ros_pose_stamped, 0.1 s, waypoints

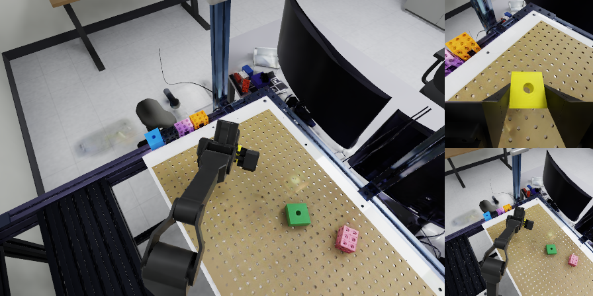R 401 356 60, 49 39 -78, 64 -77 1, 45. Camera 163 33 754, 27 43 -86, 84 -54 0
pose: {position: {x: 0.4012, y: 0.3563, z: 0.0602}, orientation: {x: -0.887, y: -0.323, z: -0.314, w: 0.106}}
gripper: {position: 0.0454}

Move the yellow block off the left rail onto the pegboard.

pose: {position: {x: 0.4008, y: 0.2869, z: 0.0536}, orientation: {x: -0.917, y: -0.212, z: -0.332, w: 0.064}}
gripper: {position: 0.0000}
